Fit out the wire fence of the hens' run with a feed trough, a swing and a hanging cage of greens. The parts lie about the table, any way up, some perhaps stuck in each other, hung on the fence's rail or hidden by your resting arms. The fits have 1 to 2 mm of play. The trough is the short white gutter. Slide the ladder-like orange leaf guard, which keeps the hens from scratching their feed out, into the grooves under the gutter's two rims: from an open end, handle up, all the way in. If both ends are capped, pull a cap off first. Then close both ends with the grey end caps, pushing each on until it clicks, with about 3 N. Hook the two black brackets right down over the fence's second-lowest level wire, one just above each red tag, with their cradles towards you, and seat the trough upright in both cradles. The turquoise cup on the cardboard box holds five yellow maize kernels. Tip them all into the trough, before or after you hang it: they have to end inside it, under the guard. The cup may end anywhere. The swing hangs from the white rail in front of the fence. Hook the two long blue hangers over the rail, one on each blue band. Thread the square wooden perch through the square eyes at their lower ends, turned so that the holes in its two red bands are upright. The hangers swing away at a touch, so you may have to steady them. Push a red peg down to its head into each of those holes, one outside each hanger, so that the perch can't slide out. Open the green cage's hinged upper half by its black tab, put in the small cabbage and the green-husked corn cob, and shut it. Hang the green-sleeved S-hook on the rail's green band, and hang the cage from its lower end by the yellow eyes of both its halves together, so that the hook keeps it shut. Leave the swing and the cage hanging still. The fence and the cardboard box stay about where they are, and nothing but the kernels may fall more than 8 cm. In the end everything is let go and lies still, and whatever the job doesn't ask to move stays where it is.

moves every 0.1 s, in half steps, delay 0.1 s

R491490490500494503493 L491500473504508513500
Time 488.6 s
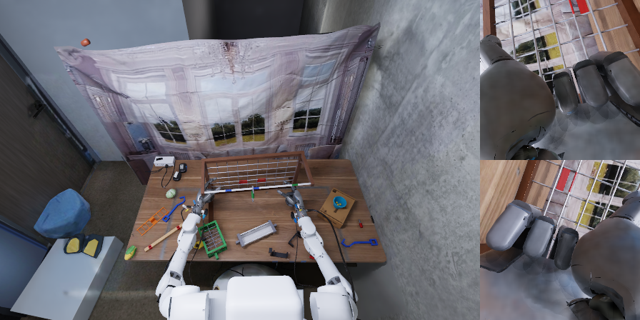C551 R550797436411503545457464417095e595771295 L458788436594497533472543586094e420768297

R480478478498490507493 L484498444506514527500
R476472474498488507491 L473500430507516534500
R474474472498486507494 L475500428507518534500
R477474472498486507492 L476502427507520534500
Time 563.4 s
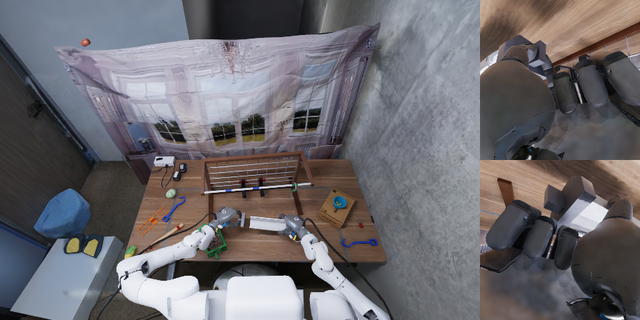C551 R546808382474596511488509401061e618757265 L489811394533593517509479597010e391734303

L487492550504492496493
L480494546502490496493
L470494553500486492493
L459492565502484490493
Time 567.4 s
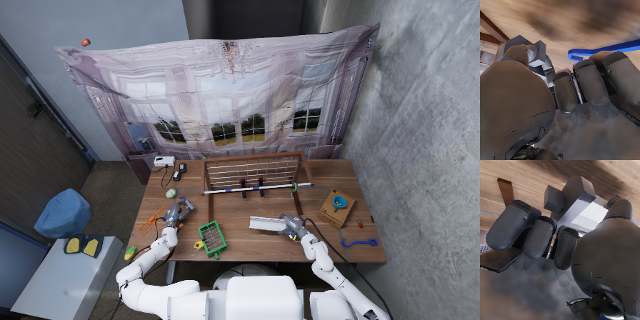C551 R546808382474596511488509401061e618757265 L408825419541582541431499572010e391739296

L495508494
L500506494
L500502497
hold
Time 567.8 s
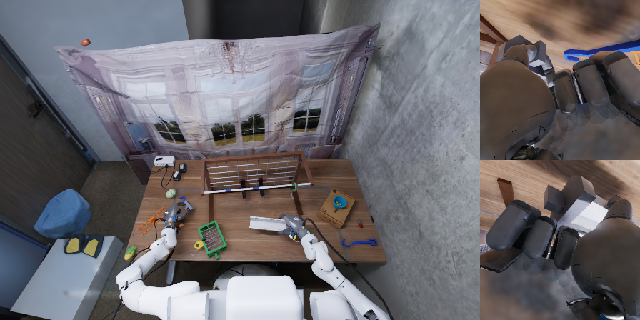C551 R546808382474596511488509401061e618757265 L406826419541581541430499571010e391740295

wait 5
L500510500
L500520500
L501518499
L503520497
L501518499
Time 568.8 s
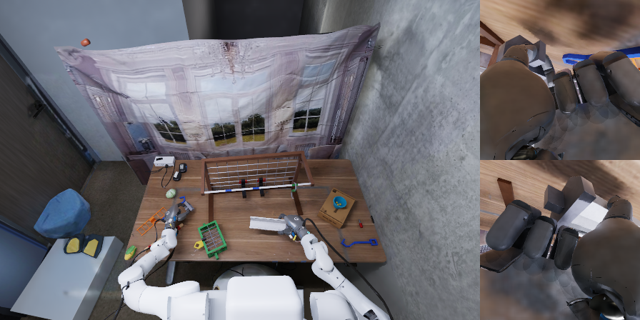C551 R546808382474596511488509401061e618757265 L406828419541581541430499571010e392742295

L501520499
L501518499
L501518499
L503520497
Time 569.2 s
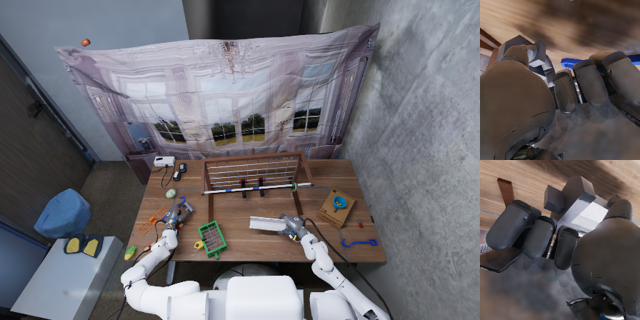C551 R546808382474596511488509401061e618757265 L406831419541581541430499571010e394744296

L503516497
L503510497
L501504499
L503504500499500501519
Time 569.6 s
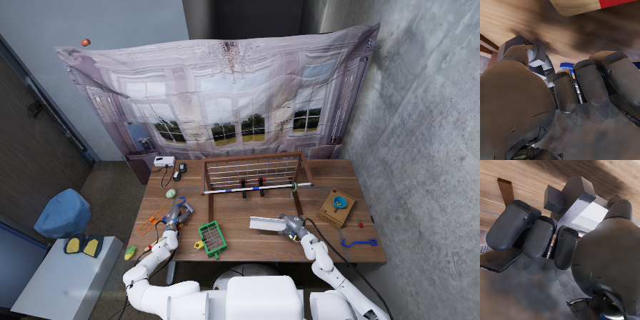C551 R546808382474596511488509401061e618757265 L406833418541581541430499571010e395745297

L503504500499500501519
L503500500500500500513
hold
hold
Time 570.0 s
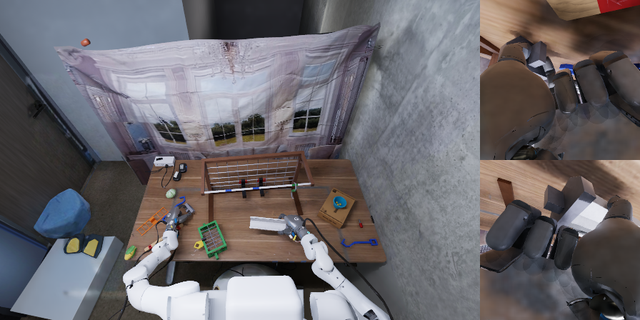C551 R546808382474596511488509401061e618757265 L406834418541582541430500571024e394745297

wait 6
R480500502487496501490 L492496494
R460502504476492503490 L485490487
R451492515474488505490 L477490481
R452490519476490503490 L477490478
